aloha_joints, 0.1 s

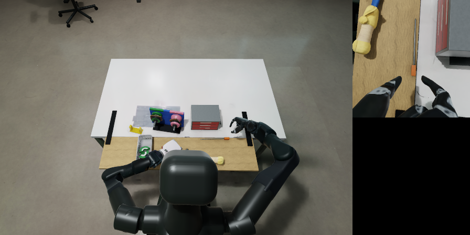R joints -92 -58 118 23 52 2 8, 547 -282 135, -10 38 -92, 99 9 -8, 32, tips 8 89 174, 9 141 188, -5 90 119, -23 94 124, -42 95 121. L joints -44 35 -52 -24 54 16 -42, 403 51 61, 16 -2 -99, 63 -76 12, 42, tips -14 106 165, -14 171 173, 1 110 113, 22 112 112, 38 116 113. Camera -89 12 1257, 53 4 -85, 4 -100 -1
[-0.771, 0.606, -0.911, -0.422, 0.936, 0.284, -0.740, 0.45, -0.014, 0.106, 0.165, -0.014, 0.171, 0.173, 0.001, 0.110, 0.113, 0.022, 0.112, 0.112, 0.038, 0.116, 0.113, -1.609, -1.016, 2.055, 0.396, 0.916, 0.030, 0.132, 0.36, 0.008, 0.089, 0.174, 0.009, 0.141, 0.188, -0.005, 0.090, 0.119, -0.023, 0.094, 0.124, -0.042, 0.095, 0.121]

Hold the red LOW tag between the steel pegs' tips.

[-0.692, 0.548, -0.832, -0.452, 0.932, 0.379, -0.829, 0.55, -0.014, 0.105, 0.165, -0.014, 0.172, 0.173, 0.001, 0.110, 0.113, 0.022, 0.112, 0.112, 0.038, 0.116, 0.113, -1.609, -1.016, 2.055, 0.396, 0.916, 0.030, 0.132, 0.33, 0.008, 0.089, 0.174, 0.009, 0.142, 0.189, -0.005, 0.090, 0.119, -0.023, 0.094, 0.124, -0.042, 0.095, 0.121]
